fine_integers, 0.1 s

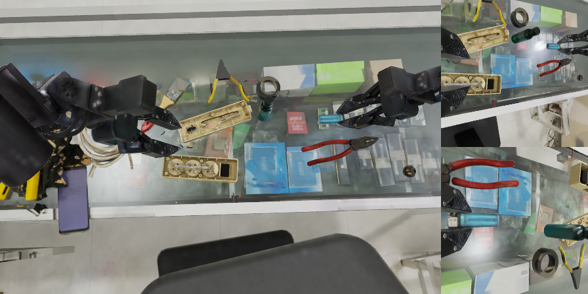R 378 -315 24, 4 58 -82, 100 -7 0, 21. L 344 80 177, -11 -57 -82, -99 17 1, 37. Camera 155 13 867, 22 -3 -97, -14 -99 0
37832,-31523,2388,-19444,-18098,-6179,2059,34402,7998,17669,16882,-19931,5240,3696

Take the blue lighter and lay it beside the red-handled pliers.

37944,-31642,2048,-19506,-18097,-6168,456,34389,7982,17678,16892,-19934,5235,3776
